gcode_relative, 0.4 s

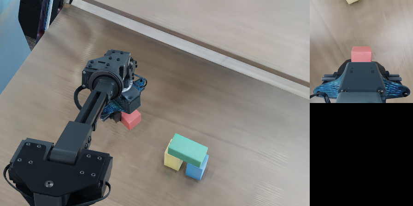R 343 92 60, -1 0 -100, -94 35 1, 29. Camera 10 -139 851, 41 21 -89, 45 -90 0

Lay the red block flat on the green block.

G91 G1 X-7.8 Y-35.1 Z32.2 A-0.4 B-0.1 C6.6 S0.0
